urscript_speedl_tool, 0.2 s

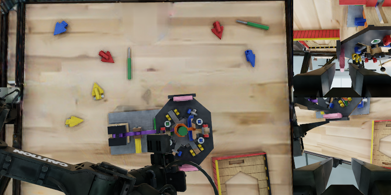R 150 596 -218, -41 91 5, 91 41 4, 33. L 61 670 -139, 70 71 5, -7 -1 100, 26. Camera 870, -3 100 5, 100 3 0

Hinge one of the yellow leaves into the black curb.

speedl(in_tool([0.000, 0.000, 0.000, 0.00, 0.00, 0.00]), a=5) # right
rq_move(148) # right
speedl(in_tool([0.020, 0.002, -0.141, -0.02, 0.16, -0.07]), a=5) # left
rq_move(172) # left
